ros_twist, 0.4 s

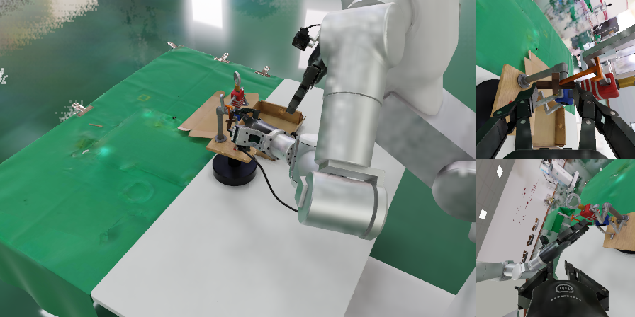R 187 9 345, 6 92 -38, 31 -38 -87, 31. L 344 56 260, 81 -48 -35, 4 -54 84, 49. Camera -159 901 1033, 37 -63 -68, -86 -50 0

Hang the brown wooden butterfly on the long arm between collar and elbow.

right_twist: {linear: {x: 0.000, y: 0.000, z: 0.000}, angular: {x: 0.00, y: 0.00, z: 0.00}}
right_gripper: {position: 0.030}
left_twist: {linear: {x: -0.004, y: 0.003, z: 0.002}, angular: {x: 0.00, y: 0.00, z: -0.01}}
left_gripper: {position: 0.064}
